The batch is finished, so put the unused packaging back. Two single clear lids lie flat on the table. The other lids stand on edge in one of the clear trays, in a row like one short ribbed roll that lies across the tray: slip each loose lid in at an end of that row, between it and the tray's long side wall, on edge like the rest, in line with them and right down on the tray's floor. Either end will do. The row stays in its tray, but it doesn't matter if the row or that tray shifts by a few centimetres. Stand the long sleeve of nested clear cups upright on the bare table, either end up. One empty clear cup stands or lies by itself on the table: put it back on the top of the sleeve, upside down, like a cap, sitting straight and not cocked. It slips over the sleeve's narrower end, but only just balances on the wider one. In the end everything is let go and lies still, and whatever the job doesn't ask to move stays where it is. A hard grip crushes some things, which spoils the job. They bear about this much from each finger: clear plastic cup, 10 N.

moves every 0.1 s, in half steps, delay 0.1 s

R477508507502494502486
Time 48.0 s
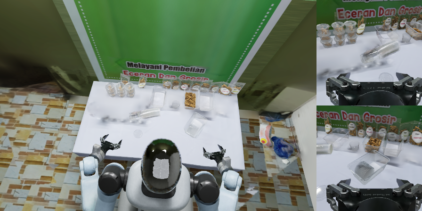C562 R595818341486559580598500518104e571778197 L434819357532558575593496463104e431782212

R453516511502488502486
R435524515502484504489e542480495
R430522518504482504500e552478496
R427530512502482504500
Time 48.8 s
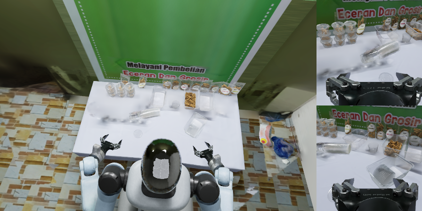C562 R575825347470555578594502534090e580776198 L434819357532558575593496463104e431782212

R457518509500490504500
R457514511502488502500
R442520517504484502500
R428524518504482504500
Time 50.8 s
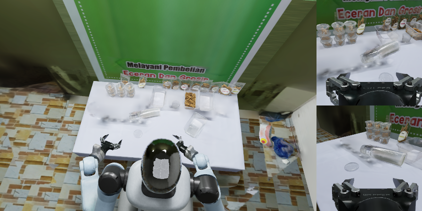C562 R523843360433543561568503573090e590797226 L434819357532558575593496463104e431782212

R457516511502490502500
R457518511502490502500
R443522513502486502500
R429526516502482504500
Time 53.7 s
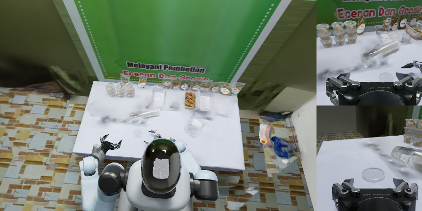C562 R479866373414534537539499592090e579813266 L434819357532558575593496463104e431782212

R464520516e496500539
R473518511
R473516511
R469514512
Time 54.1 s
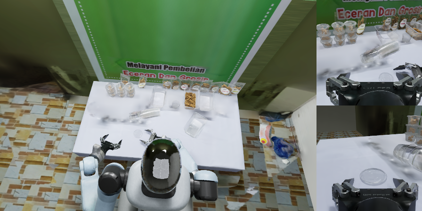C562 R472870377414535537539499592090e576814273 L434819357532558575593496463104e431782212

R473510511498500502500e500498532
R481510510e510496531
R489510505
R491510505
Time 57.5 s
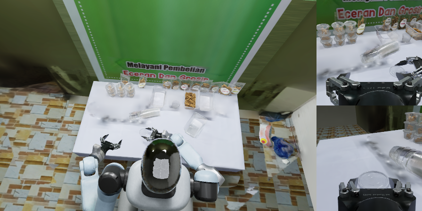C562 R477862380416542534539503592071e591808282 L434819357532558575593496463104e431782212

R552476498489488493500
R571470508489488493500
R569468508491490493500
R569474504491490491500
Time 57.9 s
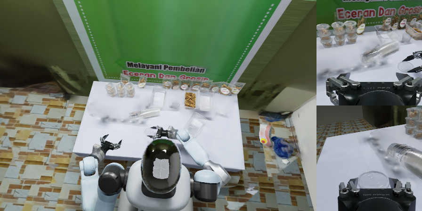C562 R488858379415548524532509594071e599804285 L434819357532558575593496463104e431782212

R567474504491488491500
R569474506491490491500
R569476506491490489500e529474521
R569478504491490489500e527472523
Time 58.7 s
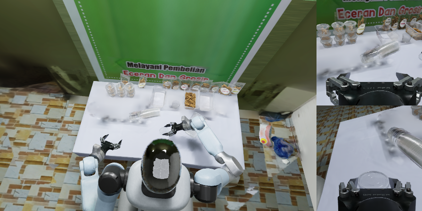C562 R517850378422563502519521596071e613791295 L434819357532558575593496463104e431782212

R571486502492492483500
R569484502492492485500
R571484502492492483500
R573486502490494481500
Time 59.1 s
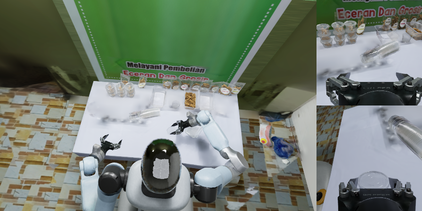C562 R532847378430571492515525596071e619783300 L434819357532558575593496463104e431782212

R569484502492494483500
R569486502492496481500e529440529
R571486502492496479500e530432531
R569486504494496479500
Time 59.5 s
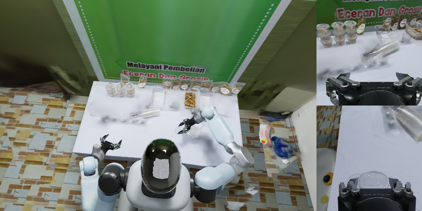C562 R546844377440579485515530594071e623774305 L434819357532558575593496463104e431782212

R567486502491498477500
R568486500489500475500
R559486503494500479500e515444524
R561488505493502477500e515438524
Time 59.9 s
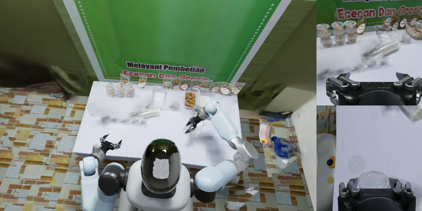C562 R560841377454586478520534592071e626764309 L434819357532558575593496463104e431782212

R573490502491502473500
R555490504492502479500
R555492504491506477500
R563492505489506471500e500428536
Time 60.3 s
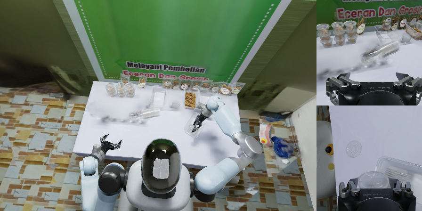C562 R573840377468591474528536589071e628754314 L434819357532558575593496463104e431782212

R547490505494504479500
R544494511496504480500
R543500505492504481500
R541500507492506481500
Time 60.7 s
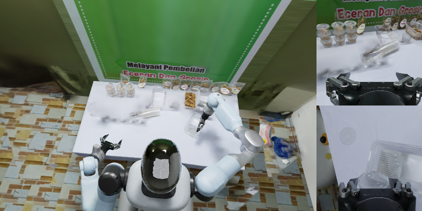C562 R583838378481593469537536586071e627743319 L434819357532558575593496463104e431782212

R527498509496504486500e479412543
R532502512498502482500e471432542
R521508512496502486500
R517510512495502489500
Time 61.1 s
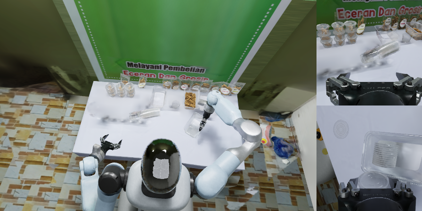C562 R588839379489593466544535583071e623730327 L434819357532558575593496463104e431782212

R513508511497504490500e469474532
R509506511497502490500e469470530
R513504511497500490500
R511506511497502492500
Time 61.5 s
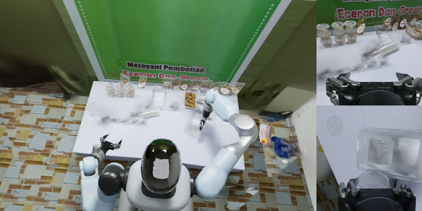C562 R591840381494593463548535581071e618726333 L434819357532558575593496463104e431782212

R509508507497502494500
R505504506
Re489484509
Re491484507
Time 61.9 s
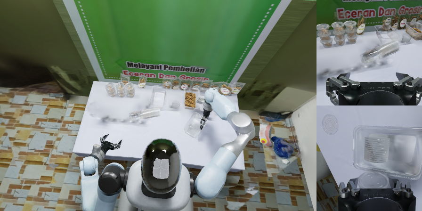C562 R592841382496592462550535579071e615725335 L434819357532558575593496463104e431782212

hold
hold
hold
R496500502
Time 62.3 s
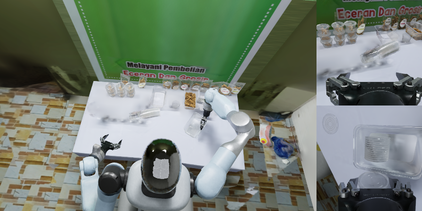C562 R593841382497592462550534579071e614724336 L434819357532558575593496463104e431782212

hold
hold
hold
hold
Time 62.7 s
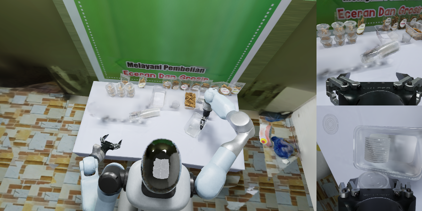C562 R592841382497592462550534580071e613724336 L434819357532558575593496463104e431782212

R498512498
R496522496
R491542493
R487552493500502500500e478514517
R483556490e474512519
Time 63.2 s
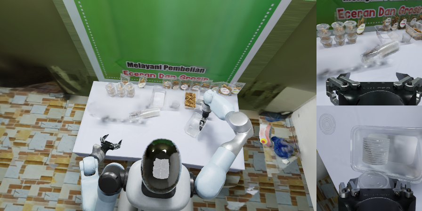C562 R591847382497593463550534580071e612727337 L434819357532558575593496463104e431782212

R494556487
R492552487
R490546487
R489534493e481510512
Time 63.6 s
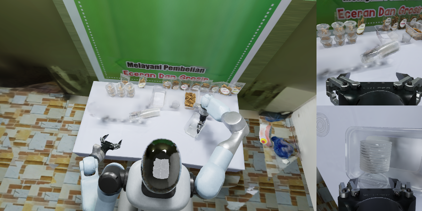C562 R589858380497593462551534579071e609730340 L434819357532558575593496463104e431782212

R492518497e481496512
R504514496
R502516498
R497518494
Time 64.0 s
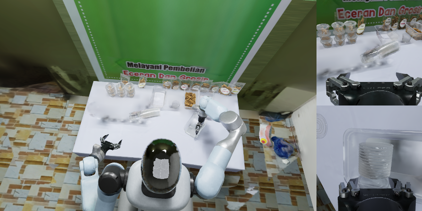C562 R588862380497593463551534579071e606731342 L434819357532558575593496463104e431782212

R495516493e481498512
R494514497e478492515
R502512498
R502512498
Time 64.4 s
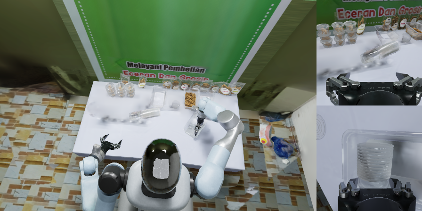C562 R586865379497593462550534579071e603732344 L434819357532558575593496463104e431782212

R500512496
R499508494e489496507
R500504498e489492507
R504500500
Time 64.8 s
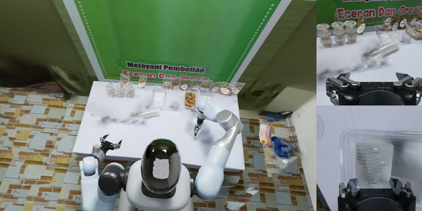C562 R586867378496593462551534579071e602732344 L434819357532558575593496463104e431782212

hold
hold
hold
R500498500500500498518
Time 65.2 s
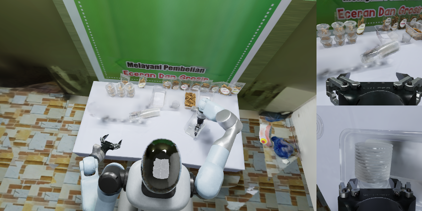C562 R586867378497593462551534579071e601732345 L434819357532558575593496463104e431782212

R500496500500500498518
R500494502500500500514
R500494502e483484510
R501486506e479476512
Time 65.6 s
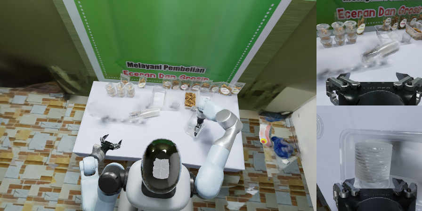C562 R586866379497593462551534579087e601730345 L434819357532558575593496463104e431782212

R507478511
R504460516
R502448520
R503428528
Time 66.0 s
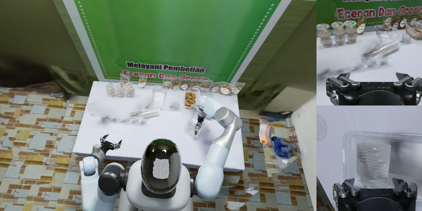C562 R586860381497593462551534579088e598725346 L434819357532558575593496463104e431782212

R503418530e482442504
R502412532e478438503
R503412528
R504450516
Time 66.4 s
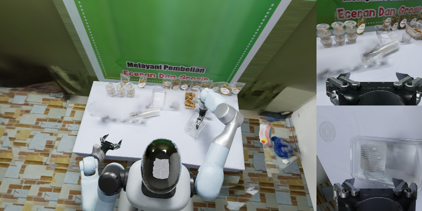C562 R587844387497593462551534579088e596716347 L434819357532558575593496463104e431782212

R503484506
R502502496
R502502496
R500502496
hold
R494500487505500506506
R487496475510500513506
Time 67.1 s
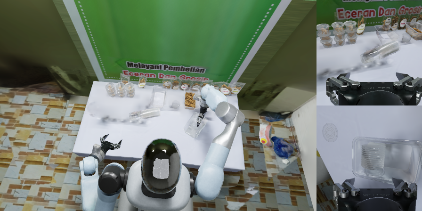C562 R587840388497593463551533580088e597711345 L434819357532558575593496463104e431782212

R475488459515500524505
R466486452522500530500e581452430
R463488442522502532500e584460422
R465492438520500530500
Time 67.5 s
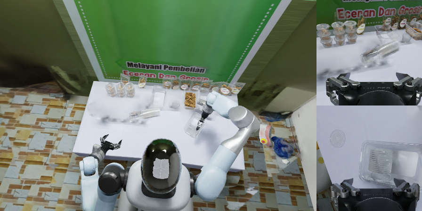C562 R583838381482595476546530584093e611705334 L434819357532558575593496463104e431782212

R465498438520500530500
R465502440520500530500
R465508442522502530500
R467512441522502530500
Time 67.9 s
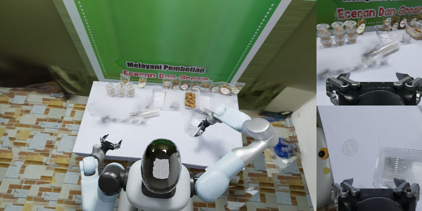C562 R577839370462592491540526588093e626705317 L434819357532558575593496463104e431782212

R465514442520500530500e564548406
R468516445520502530500e556556409
R468520449522504532500
R470522451522502532500
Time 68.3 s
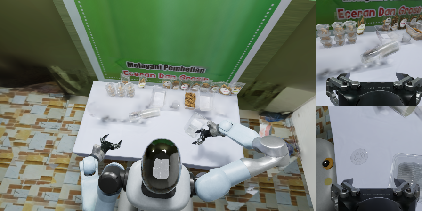C562 R571842359443582505535519592093e638713300 L434819357532558575593496463104e431782212

R474530449520502530500
R476534450519502528500
R479540454519502528500
R481542458519504528500
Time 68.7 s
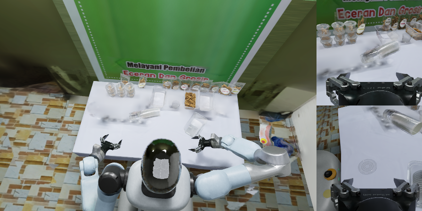C562 R564847350426565517532512594093e642722292 L434819357532558575593496463104e431782212

R493530475510502515500e502542498
R492530485508502513500e498546504
R484524502516502518500
R486536485512500515500
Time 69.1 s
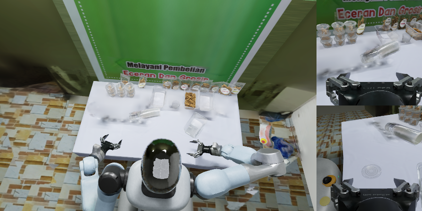C562 R560853345418551524532506595093e642731293 L434819357532558575593496463104e431782212

R495522494507502507500e498538496
R496516502505502507500e500538486
R495514509507502509500
R493518507507502507500
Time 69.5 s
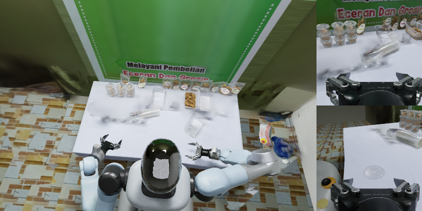C562 R558857343414543527531504595093e641740294 L434819357532558575593496463104e431782212

R493514507507502507500
R497510506505502507500e503546453
R503512508505502506500
R501512508507502505500
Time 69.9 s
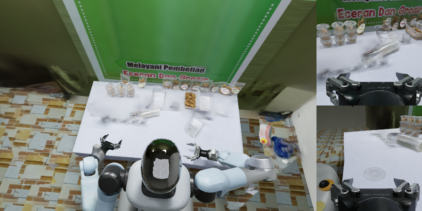C562 R556860344412537528531502595093e640750289 L434819357532558575593496463104e431782212

R499510506505502506500
R501506506
R503502506
R503498506
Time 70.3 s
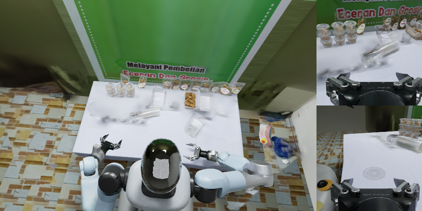C562 R555861344411534529531501595093e640756283 L434819357532558575593496463104e431782212

R500498504
R500498504
R502498504
R502500504
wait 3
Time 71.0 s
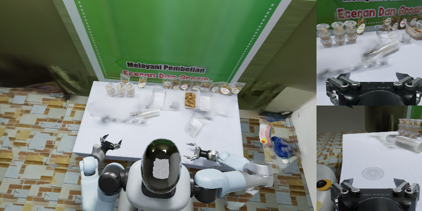C562 R556861345411534530532500595093e639756283 L434819357532558575593496463104e431782212

hold
R477510509
R454522517
R436528519
R438530521e478550503
R446530520502500498500e479550494
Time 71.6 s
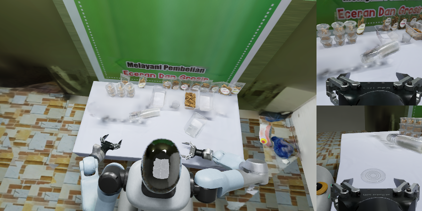C562 R546866348411534530532500595093e637761286 L434819357532558575593496463104e431782212

R465518514
R473514511
R475516511
R471514511e485530496
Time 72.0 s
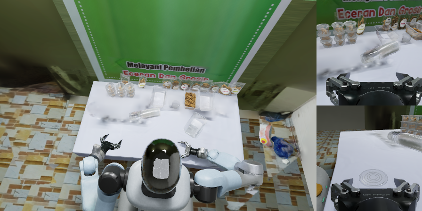C562 R539870351411534530532500595093e634768286 L434819357532558575593496463104e431782212

R477514509e487528489
R483510508
R486508504
R489508505
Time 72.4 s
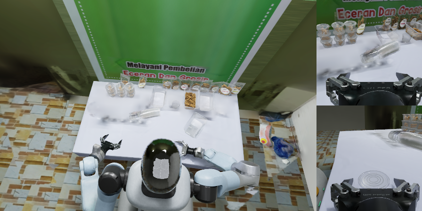C562 R534872352411534530532500595093e631773286 L434819357532558575593496463104e431782212

R491508505
R489508505e490518487
R491508505e490520483
R492504503
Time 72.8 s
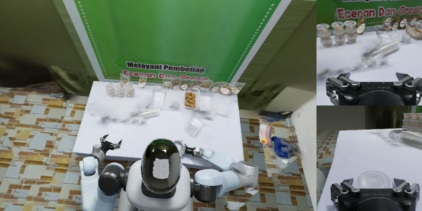C562 R532873353411534530532499595093e630775285 L434819357532558575593496463104e431782212

R496502502
R498502500
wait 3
R500504502
R500508502
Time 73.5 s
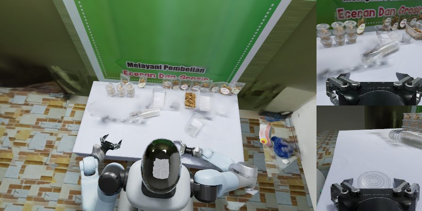C562 R531874353411534530532499595093e629776284 L434819357532558575593496463104e431782212

R500506502500500500494
R500502500500500500494
R500500500500500500488
R500502500500500500488
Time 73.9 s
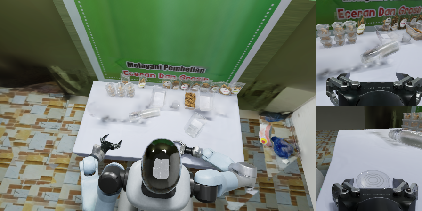C562 R531874354411534530532499595089e629777285 L434819357532558575593496463104e431782212

R500502500500500500488
R502502500498500500488
R502502500498500500488
R502504500500500500488
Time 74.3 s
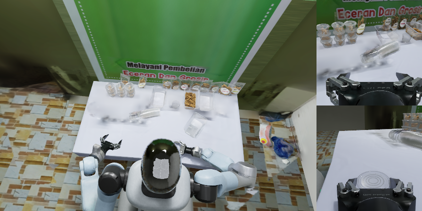C562 R531874354411534530532500595076e629777285 L434819357532558575593496463104e431782212

R502502500500500500494
R502502498500500498494
R502490498500500498494
R502478498500500500504
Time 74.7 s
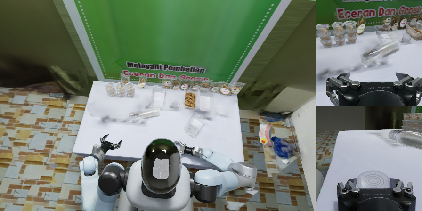C562 R531874354411534530532500595076e629777284 L434819357532558575593496463104e431782212

R502454502504496500500e516482478
R499432506508492501500e519476476
R502428516518484500500
R506442513526478495500
